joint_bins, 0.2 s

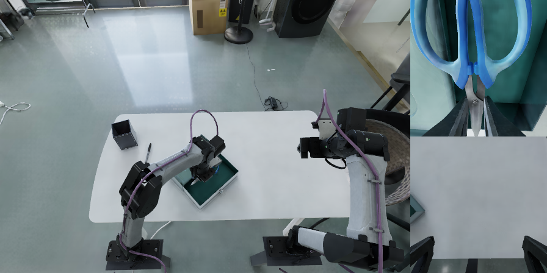R joints -12 75 92 -79 -6 -10, 277 -355 304, 47 1 -88, -1 -100 -1, 90. L joints -45 116 94 -69 -3 2, 274 47 92, 2 6 -100, -73 -68 -6, 15. Camera -86 31 935, 56 -1 -83, -2 -100 -1

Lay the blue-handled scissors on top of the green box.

128 128 128 128 128 128 255 138 131 133 129 128 139 0
